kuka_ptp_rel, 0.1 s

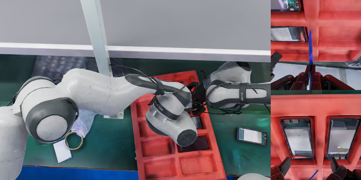R joints -57 40 61 -138 -17 153 94, 472 -223 66, -8 44 -89, -99 -16 1, 84. L joints -23 46 -42 -104 97 114 50, 488 -135 110, 75 10 -66, -17 99 -4, 8. Camera -27 -21 1130, 47 3 -88, 5 -100 -1

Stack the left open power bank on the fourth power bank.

R: PTP_REL {A1 0.35, A2 0.21, A3 -0.29, A4 0.35, A5 -0.06, A6 0.00, A7 -0.01}
R: GRIP(84.2)
L: PTP_REL {A1 -0.01, A2 0.09, A3 0.21, A4 0.07, A5 0.63, A6 0.26, A7 0.08}
L: GRIP(0.0)
